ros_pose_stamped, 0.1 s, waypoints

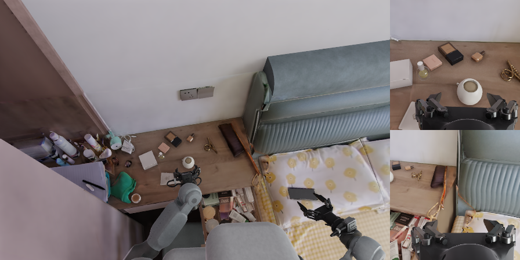R 291 -452 199, 74 32 -59, 39 -92 -1, 89. L 488 96 116, 70 10 -71, 17 -99 3, 89. Camera 63 53 1361, 46 -1 -89, -3 -100 -1
right_pose: {position: {x: 0.2910, y: -0.4524, z: 0.1987}, orientation: {x: -0.875, y: -0.177, z: -0.442, w: 0.093}}
right_gripper: {position: 0.0894}
left_pose: {position: {x: 0.4881, y: 0.0963, z: 0.1155}, orientation: {x: -0.920, y: -0.082, z: -0.382, w: 0.019}}
left_gripper: {position: 0.0894}

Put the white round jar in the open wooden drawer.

left_pose: {position: {x: 0.4956, y: 0.0931, z: 0.1088}, orientation: {x: -0.925, y: -0.089, z: -0.369, w: 0.026}}
